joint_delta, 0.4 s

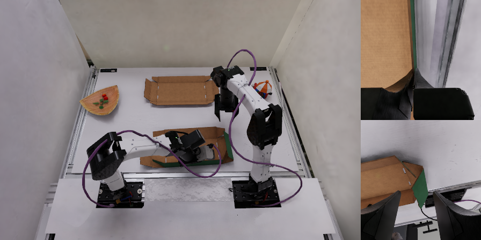R joints 21 116 109 -88 7 28, 313 -188 123, -3 -15 -99, -10 -98 16, 55. L joints -67 95 61 -35 9 19, 122 -6 32, 0 -39 -92, -100 -6 2, 2. Camera -181 18 937, 51 1 -86, 0 -100 -1

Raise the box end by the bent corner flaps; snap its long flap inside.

R427603582514356481523 L500500500500500500498
